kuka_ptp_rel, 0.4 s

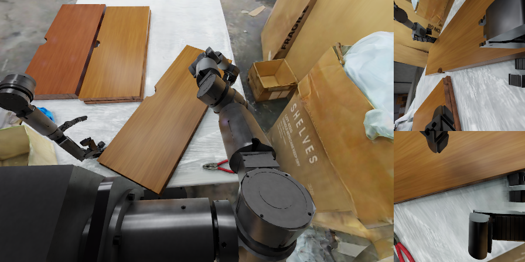R joints -28 90 130 -2 95 -38 -115, 633 -443 81, -33 49 -81, -14 82 55, 123, tips -61 -28 152, -100 -166 147, -78 -189 142, -6 -90 63. L joints -33 97 -145 93 -143 -54 -31, 358 122 107, 87 -41 -26, -44 -42 -80, 124, tips -61 50 146, -92 187 128, -74 220 119, -11 105 32. Camera 27 -297 758, 44 -4 -90, -4 -100 2

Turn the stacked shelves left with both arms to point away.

R: PTP_REL {A1 -1.62, A2 0.82, A3 9.32, A4 0.97, A5 -17.64, A6 2.62, A7 7.21}
R: GRIP(124.0)
R: SET_index({index_x 1.4, index_y 2.0, index_z 0.2})
R: SET_middle({middle_x 0.6, middle_y 0.9, middle_z 0.2})
L: PTP_REL {A1 -0.15, A2 2.07, A3 -0.58, A4 -0.93, A5 -0.78, A6 0.50, A7 -3.18}
L: GRIP(124.2)
